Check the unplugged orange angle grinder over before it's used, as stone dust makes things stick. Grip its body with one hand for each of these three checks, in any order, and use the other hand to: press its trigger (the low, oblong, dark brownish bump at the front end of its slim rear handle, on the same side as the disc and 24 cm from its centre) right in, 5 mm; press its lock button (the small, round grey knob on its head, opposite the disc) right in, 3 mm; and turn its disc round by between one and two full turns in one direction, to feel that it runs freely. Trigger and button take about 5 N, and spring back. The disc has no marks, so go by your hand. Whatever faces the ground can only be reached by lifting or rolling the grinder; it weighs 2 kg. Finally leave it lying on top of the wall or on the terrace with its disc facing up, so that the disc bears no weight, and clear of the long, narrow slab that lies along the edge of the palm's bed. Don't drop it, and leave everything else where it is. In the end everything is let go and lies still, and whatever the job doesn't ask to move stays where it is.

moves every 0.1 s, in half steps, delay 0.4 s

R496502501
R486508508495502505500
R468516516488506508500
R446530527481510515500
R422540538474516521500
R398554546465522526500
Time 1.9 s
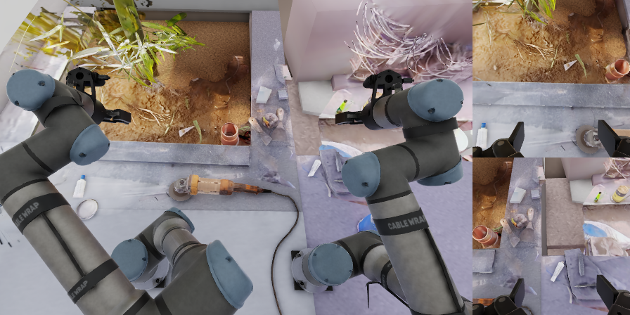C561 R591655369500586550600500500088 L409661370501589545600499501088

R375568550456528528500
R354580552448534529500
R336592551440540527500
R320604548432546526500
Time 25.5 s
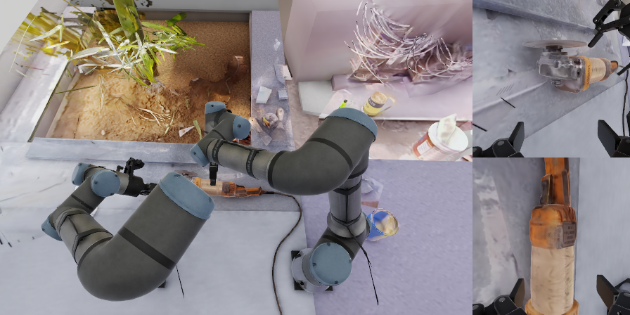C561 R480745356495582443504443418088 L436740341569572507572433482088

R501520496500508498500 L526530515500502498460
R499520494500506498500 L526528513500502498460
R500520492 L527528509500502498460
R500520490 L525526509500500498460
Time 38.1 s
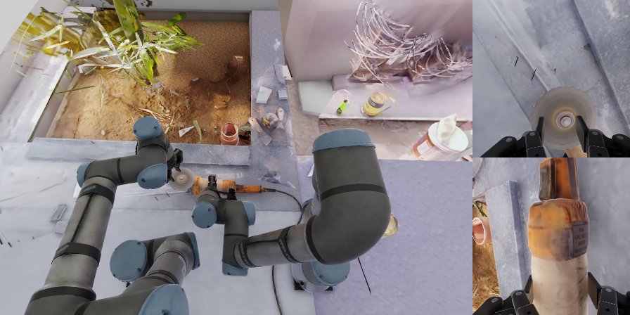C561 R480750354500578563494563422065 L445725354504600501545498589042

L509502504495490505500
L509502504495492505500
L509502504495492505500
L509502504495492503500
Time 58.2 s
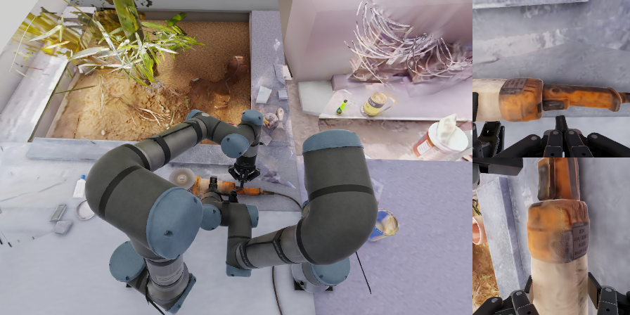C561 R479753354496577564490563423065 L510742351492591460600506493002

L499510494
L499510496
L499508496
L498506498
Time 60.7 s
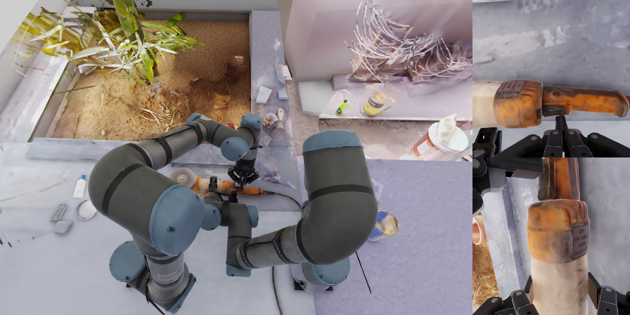C561 R479753354496577564490563423065 L510746350491591459600507493002

L498504500
L498504500
L498504500
L498504500
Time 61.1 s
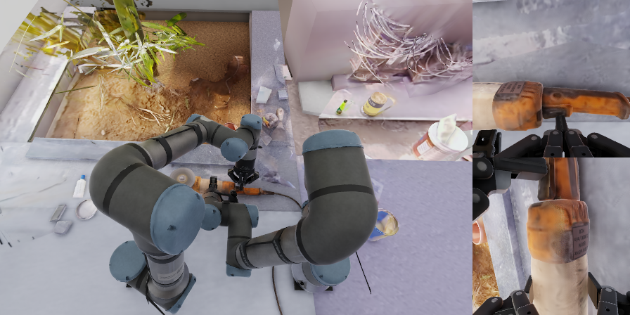C561 R479753354496577564490563423065 L509746350491591459600506493002

L500504500
L500504500
L500504502
L500506502
L500506500
L498504500
L498504500
L498504500
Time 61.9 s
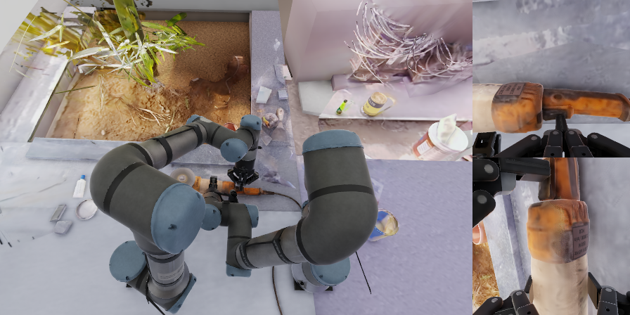C561 R479753354496577564490563423065 L509747350491591459600506493002

L498504500
L498504500
L500504500
L500504500
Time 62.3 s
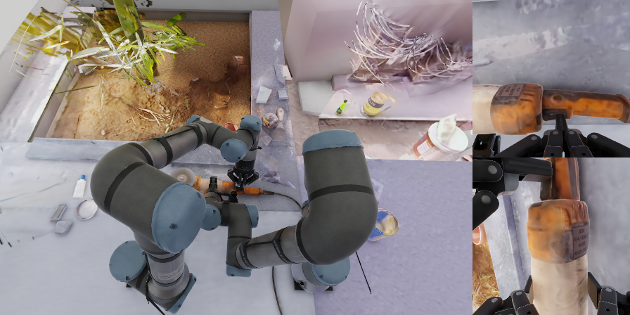C561 R479753354496577564490563423065 L509748350491591459600506493002

L500504500
L500504500
L500504500
L498504500
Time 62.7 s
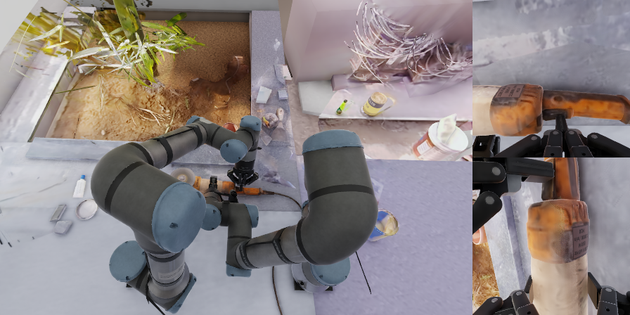C561 R479753354496577564490563423065 L509748350492591459600506493002

L500500500
hold
L500498500
L500496500
L500494500
L500492500
L500492500
L502492500
L502494500
L502494500
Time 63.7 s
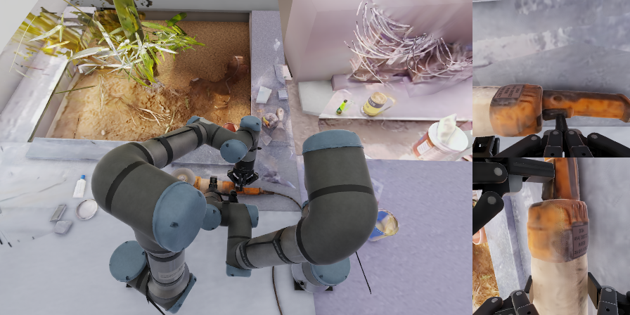C561 R479753354496577564490563423065 L509749350491591459600506493002

R500504500501500496490 L502482502
R502506500500500492490 L502470502
R502506500500500492490 L502472502
R500504500500500492514 L497468506500500500514
R500504500501500496513 L492464509502500500511
R500502500500498498513 L489460514502500500511
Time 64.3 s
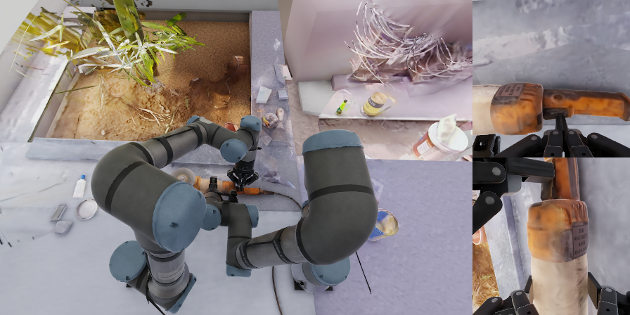C561 R479753354496577564490563423065 L509748350491591459600506493002

R500502500500500498513 L486456518502500500511
R498502500500500498513 L489464514
R500504498 L487462516500500498511
R500506498 L487462516500500498512
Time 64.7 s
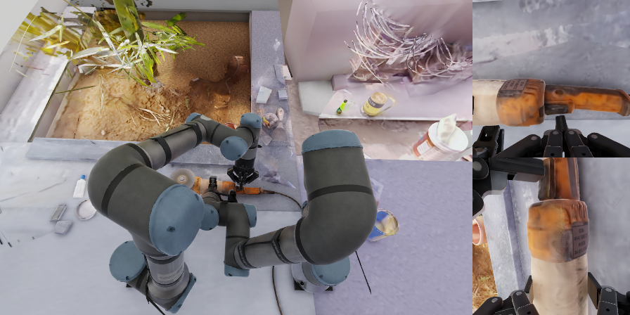C561 R480753354498577564492563423065 L509744350491591459600507493010

R502504498 L485458517500500498512
R500504498 L485456517500500500512
L487464516500500500505
L487464516500500500513
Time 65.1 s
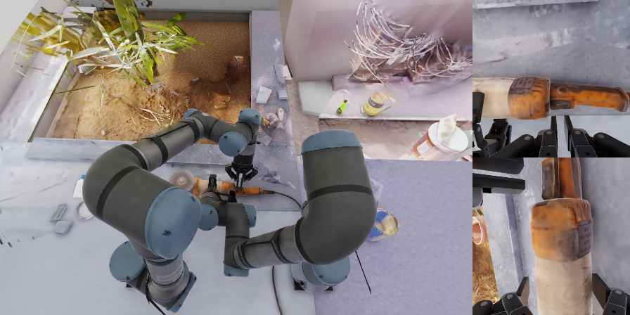C561 R479753354499577564492564423078 L507740352491591459600507493013

L487462516500500500513
L486458518500500500513
L485456517502500500513
L487464514502500500505
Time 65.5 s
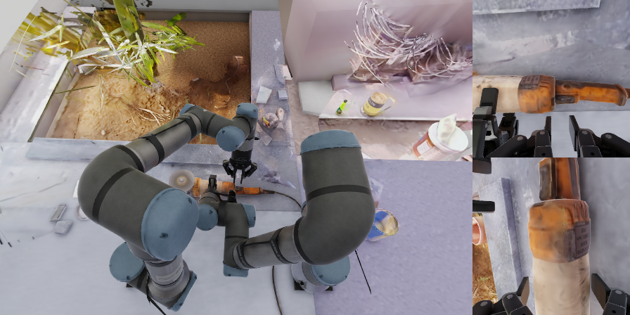C561 R479754354499577564493564423078 L505735354491591459600506493025

R501478486500498502506 L482452519502500500512
R501458474500498502506 L479440525500500500512
R505432460500500500510 L474426532500500500525
R511412451500500500510 L469416535500500500525
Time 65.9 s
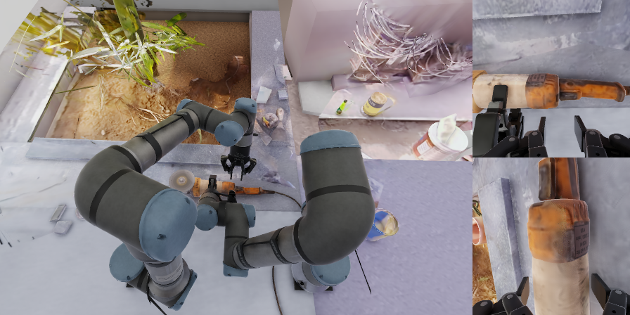C561 R479754354499577564493563423078 L504731355491591459600507493038

R525388456500500500507 L467412536500500500530
R533368465500500500505 L467408536500500498525
R543352476 L467408536502500498530
R550344483 L467408536502500498525
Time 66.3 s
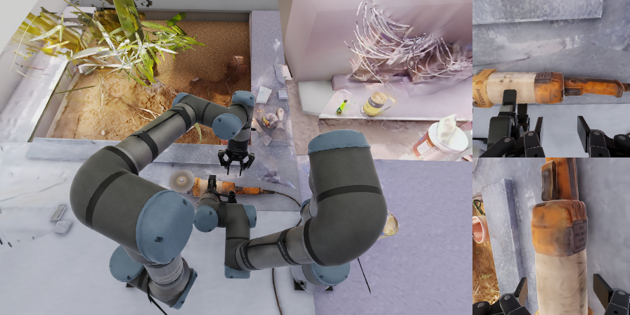C561 R480749351499577564493563423084 L501724358491591459600507493050

R543378490 L474428528502500500517
R532416494 L482450519500500500513
R519452497 L490470512500500500505
R511476498 L495484507
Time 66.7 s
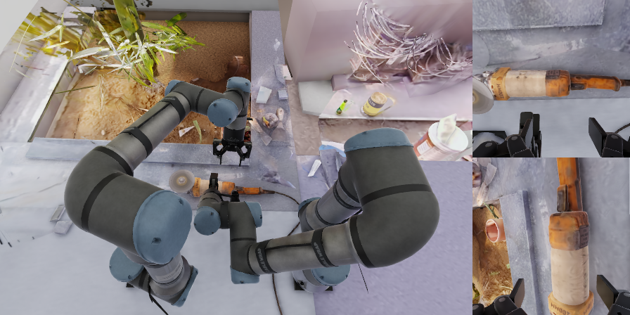C561 R483733347499577564493563423088 L497713363492591459600506494075

R504488499 L497490504
R502496500 L498494502
L498496502
hold
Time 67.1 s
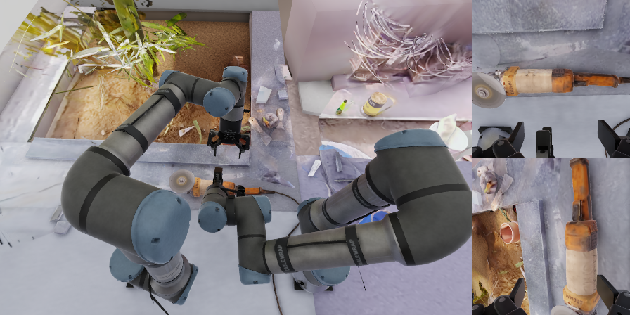C561 R487723346499577564493563423088 L495708365492591459600506494088

R498504500
R498504500
R498504500
hold
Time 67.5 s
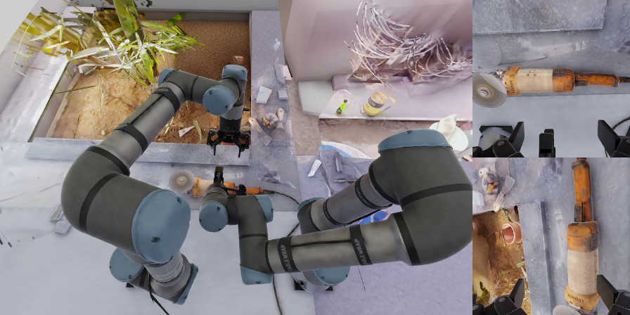C561 R487722346499577564493563423088 L495707365492591459600506494088

hold
hold
hold
hold
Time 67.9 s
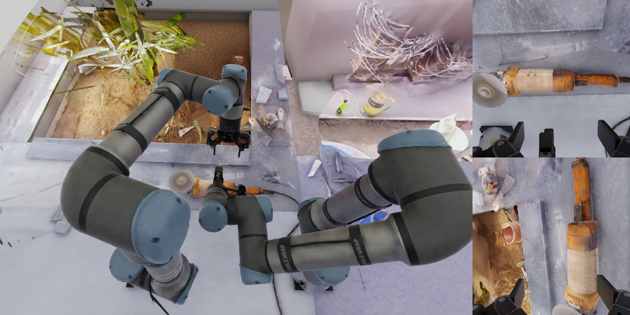C561 R487722346498577564493563423088 L495707365492591459600506494088

hold
hold
hold
hold
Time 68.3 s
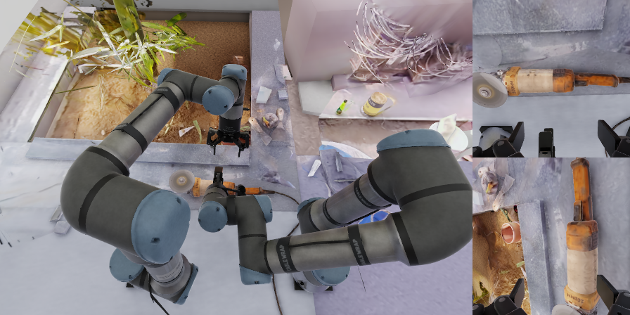C561 R487722346498577564493563423088 L495707365492591459600506494088

hold
hold
hold
hold
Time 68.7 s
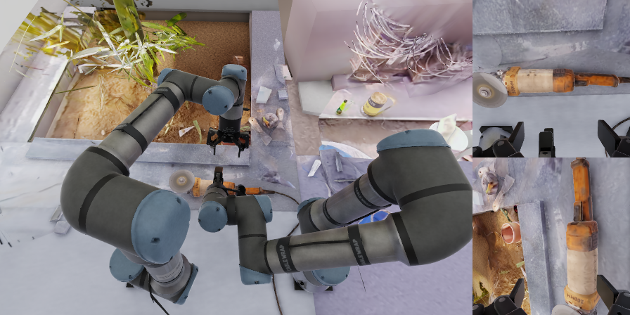C561 R487722346499577564493563423088 L495707365492591459600506494088

hold
hold
hold
hold
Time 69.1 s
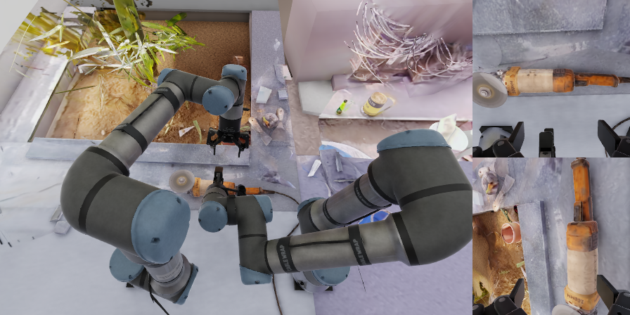C561 R487722346499577564493563423088 L495707365492591459600506494088

done
